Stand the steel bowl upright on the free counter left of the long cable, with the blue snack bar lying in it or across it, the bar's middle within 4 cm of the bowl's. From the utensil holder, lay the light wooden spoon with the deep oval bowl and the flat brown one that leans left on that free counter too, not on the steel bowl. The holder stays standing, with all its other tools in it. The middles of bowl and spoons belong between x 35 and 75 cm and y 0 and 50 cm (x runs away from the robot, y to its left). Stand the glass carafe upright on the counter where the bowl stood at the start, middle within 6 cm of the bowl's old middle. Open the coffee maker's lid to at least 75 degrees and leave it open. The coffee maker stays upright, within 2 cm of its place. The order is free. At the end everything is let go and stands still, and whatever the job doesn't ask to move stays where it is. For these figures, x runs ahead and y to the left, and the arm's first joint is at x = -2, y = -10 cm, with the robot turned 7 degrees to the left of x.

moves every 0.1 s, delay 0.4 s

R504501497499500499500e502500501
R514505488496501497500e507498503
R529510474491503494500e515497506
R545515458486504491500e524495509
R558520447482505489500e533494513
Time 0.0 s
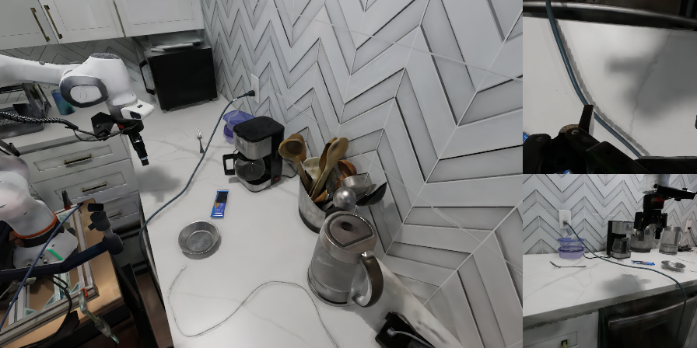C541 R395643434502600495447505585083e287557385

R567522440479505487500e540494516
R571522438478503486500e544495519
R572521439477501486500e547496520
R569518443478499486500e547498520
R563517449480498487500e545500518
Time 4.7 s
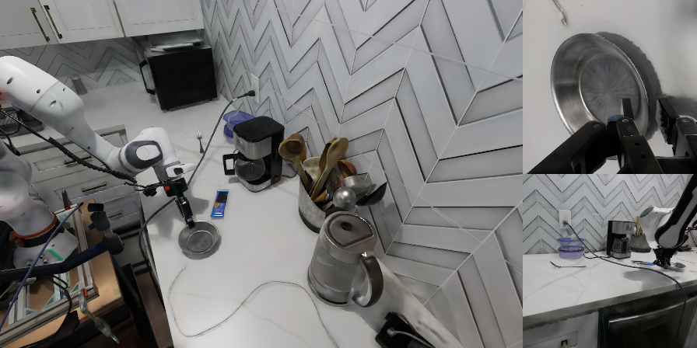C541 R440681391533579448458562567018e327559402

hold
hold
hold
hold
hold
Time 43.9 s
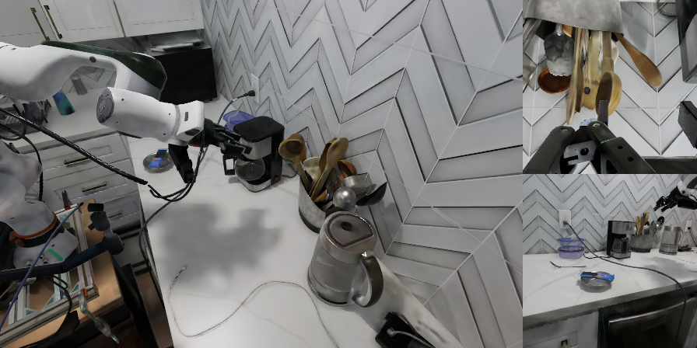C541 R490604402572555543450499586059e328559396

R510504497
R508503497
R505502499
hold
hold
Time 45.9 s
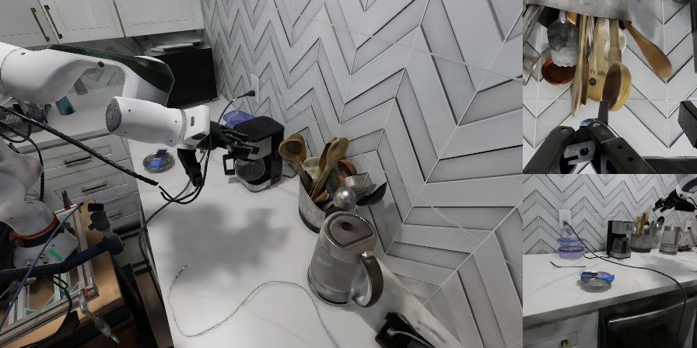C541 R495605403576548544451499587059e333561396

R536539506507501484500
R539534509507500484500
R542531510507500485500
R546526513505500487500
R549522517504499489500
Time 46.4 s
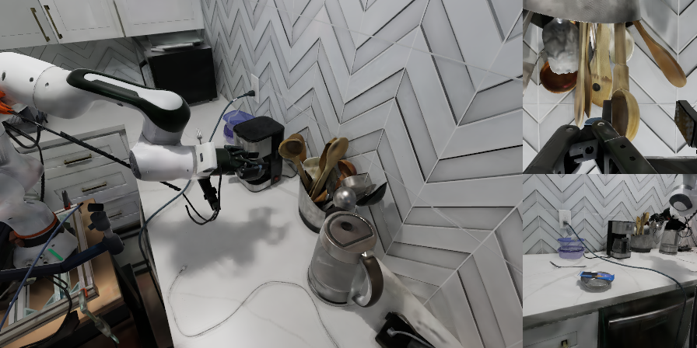C541 R503621406585529545453499588053e342565397

R552515520503499492500
R553510522502499494500
R549505521501499495500
R544504520500499497500
R535504515
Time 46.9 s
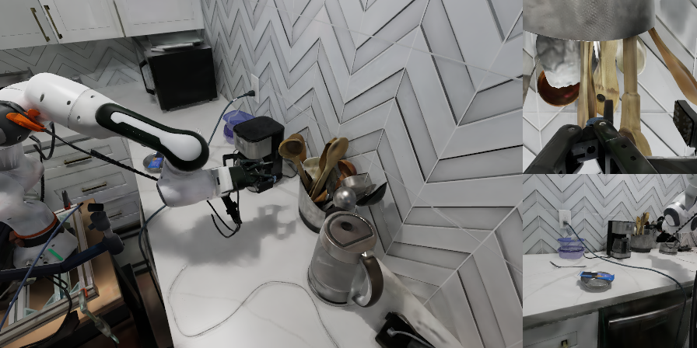C541 R515633410588512545455499589052e355574396

R528504512
R520504509
R515504507
R511504506
R508504506
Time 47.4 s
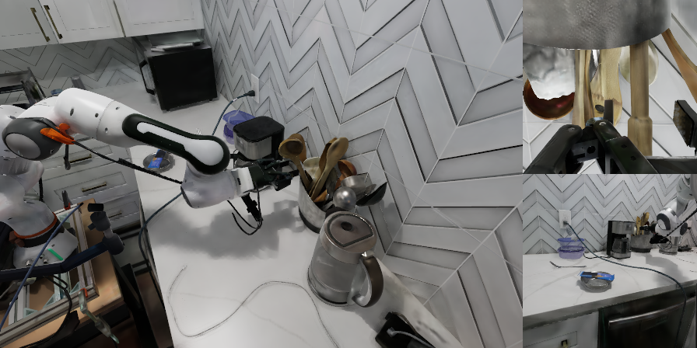C541 R528634416588507546454501589052e365585397

R507504506
R506505506
R505505507501499502460
R504505506500499502460
R503504504500499501460
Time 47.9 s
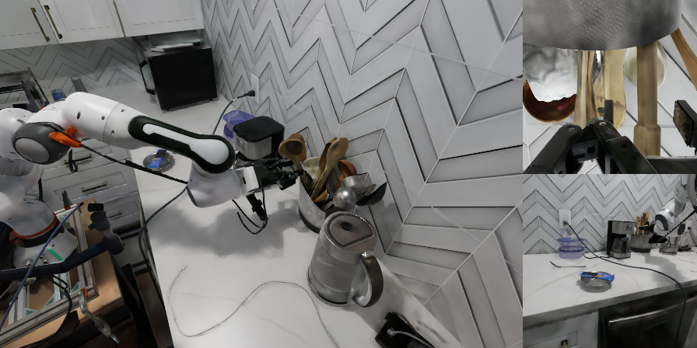C541 R531634416589506546454502589052e368588397

R502502501499500501461
R501500499499500500471
R500500499499500500481
R499499498500500500484
R499500498500500500484
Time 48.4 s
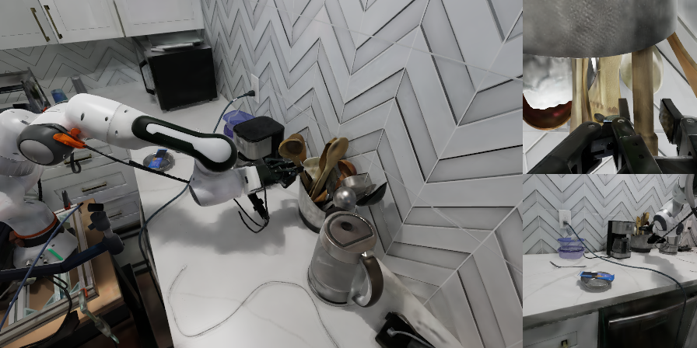C541 R532635418589507546454500589024e369589398

R499500498500500500484
hold
hold
hold
hold
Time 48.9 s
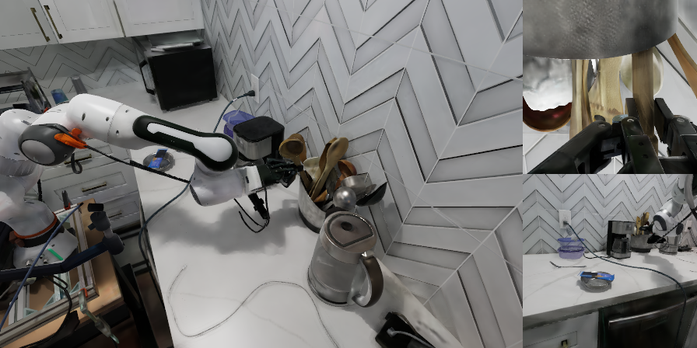C541 R533635418588507546454500589016e369589398

R495490497
R492480495
R484461491
R477445489
R469431487
R463424486
R460425488
R458431490
R462446494
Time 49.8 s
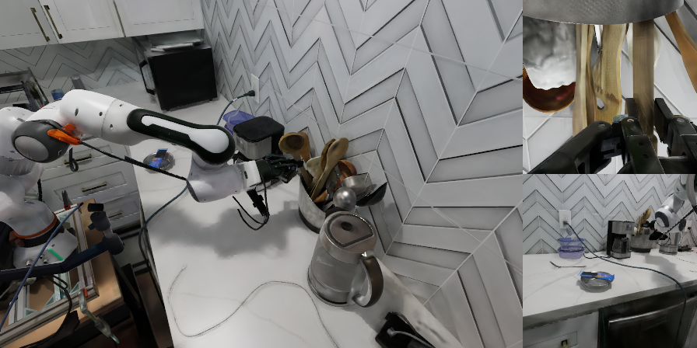C541 R532627416588507546454501589016e366586398

R466458497
R474478501
R482492504
R487501506
R490504506
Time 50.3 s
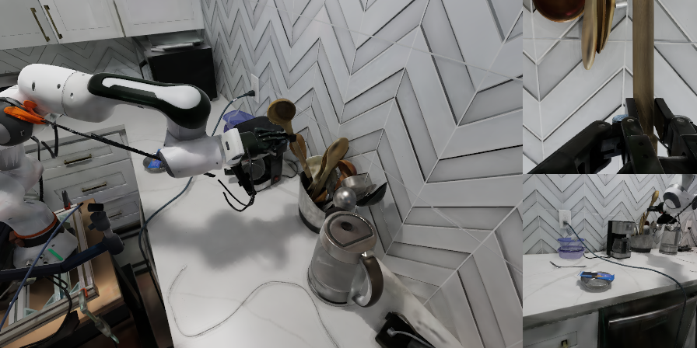C541 R522599409589506545455502589016e355574397

R491503506
R492501506
R492499506
R493498506
R495498504
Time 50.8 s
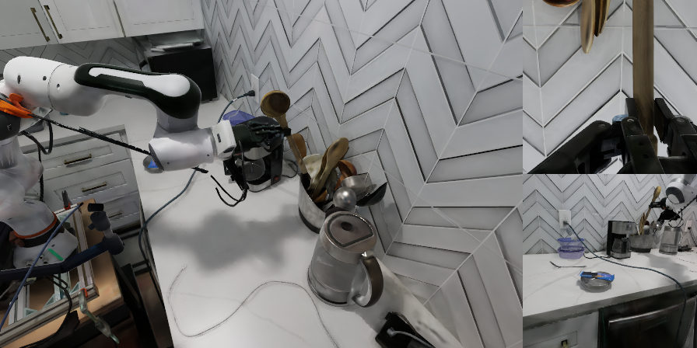C541 R519595408589507545455501589016e350570397

R498498501
hold
hold
R502501499
R502501500
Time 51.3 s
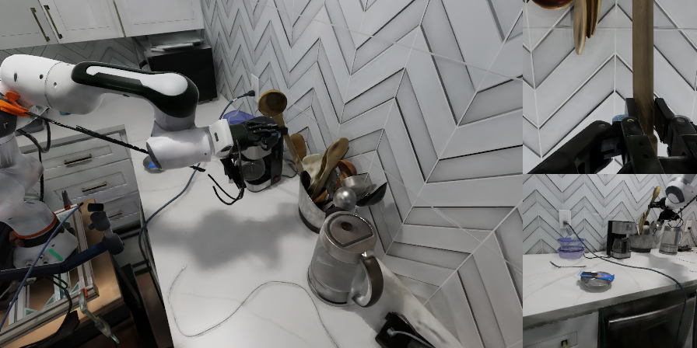C541 R517595410589507546454500589016e349569397

R502500501
R502500501
R502500501
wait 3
R502501500
R492498504498498502490
R483496509496497505490
R470492515495495508490
R458488519494493510490
R449485522493493511490
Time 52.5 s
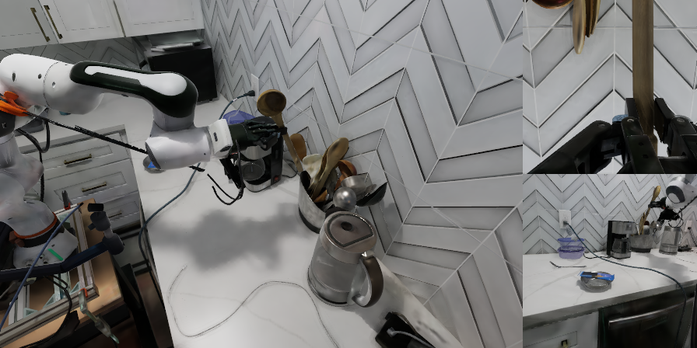C541 R516595410588508546454500589016e348569397

R444487523492493512490
R442490524492492512490
R442493524492492512490
R443497524492492512490
R444499524491492511490
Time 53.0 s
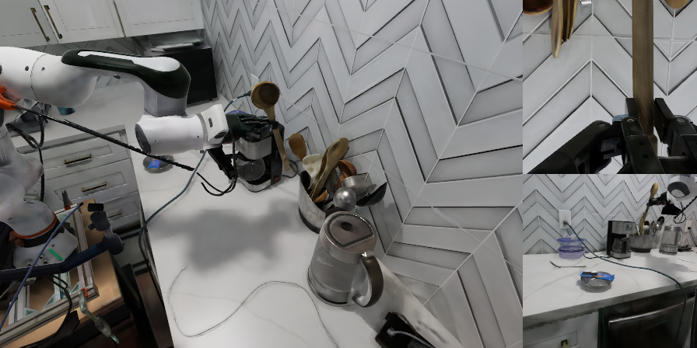C541 R509593415583520552446503584016e342565397

R445500524491492511490
R446502525491491510490
R447503526490491509490
R449504525490491509490
R451506526490491508490
